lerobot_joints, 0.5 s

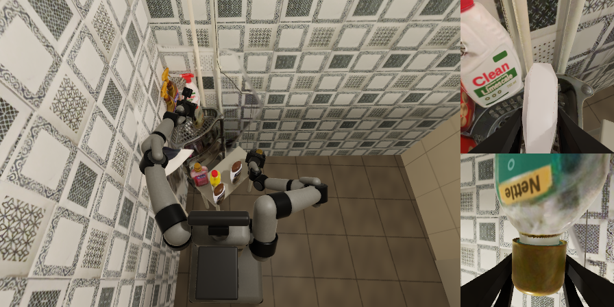R joints -50 53 -91 -111 -109 30 -73, 478 -193 55, 84 -36 -40, 38 92 -1, 40. L joints -90 23 -101 -47 109 8 -14, 673 168 223, 76 -33 -55, -40 -92 0, 30. Camera -158 -35 1229, 47 0 -88, 0 -100 0
{"right_j1.pos": -50.0, "right_j2.pos": 52.8, "right_j3.pos": -90.5, "right_j4.pos": -110.9, "right_j5.pos": -109.3, "right_j6.pos": 30.3, "right_j7.pos": -72.7, "right_grip.pos": 44, "left_j1.pos": -89.5, "left_j2.pos": 23.1, "left_j3.pos": -101.2, "left_j4.pos": -46.9, "left_j5.pos": 109.0, "left_j6.pos": 8.4, "left_j7.pos": -13.6, "left_grip.pos": 33}

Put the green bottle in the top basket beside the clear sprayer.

{"right_j1.pos": -54.2, "right_j2.pos": 55.2, "right_j3.pos": -90.2, "right_j4.pos": -115.4, "right_j5.pos": -107.7, "right_j6.pos": 28.6, "right_j7.pos": -73.5, "right_grip.pos": 0, "left_j1.pos": -86.8, "left_j2.pos": 18.4, "left_j3.pos": -98.5, "left_j4.pos": -37.3, "left_j5.pos": 106.3, "left_j6.pos": 10.8, "left_j7.pos": -18.5, "left_grip.pos": 0}
